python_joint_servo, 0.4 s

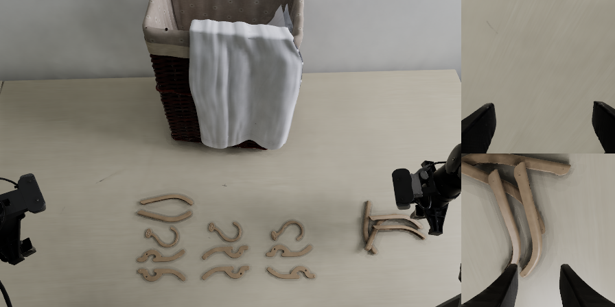R joints -24 103 -60 0 51 -106, 281 -432 76, 0 -1 -100, 99 -16 1, 34. L joints 30 84 -48 1 58 88, 205 427 124, 2 2 -100, -84 -54 -2, 79. Camera -2 3 855, 48 -1 -88, 0 -100 1
right.servo_j([-0.426, 1.796, -1.052, 0.008, 0.899, -1.859])
right.gripper.move(0.034)
left.servo_j([0.516, 1.463, -0.844, 0.015, 1.007, 1.536])
left.gripper.move(0.079)

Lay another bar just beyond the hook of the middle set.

right.servo_j([-0.432, 1.823, -1.036, 0.017, 0.862, -1.872])
right.gripper.move(0.020)
left.gripper.move(0.080)
